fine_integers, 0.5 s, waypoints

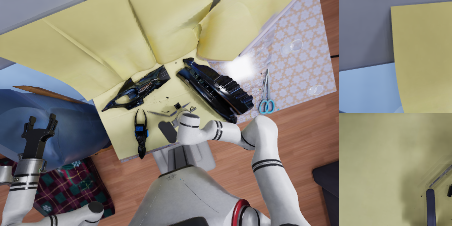R 244 -121 9, -1 0 -100, 97 24 -1, 15. L 428 342 249, 80 -18 -57, -24 -97 -3, 63. Camera 368 -109 749, -16 6 -99, -37 -93 0
24408,-12083,917,-19300,-24692,23,1484,42849,34152,24939,26891,-3514,14116,6280

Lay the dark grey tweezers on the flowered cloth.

24536,-12075,669,-19460,-24651,86,492,42849,34152,24939,26891,-3514,14116,6280
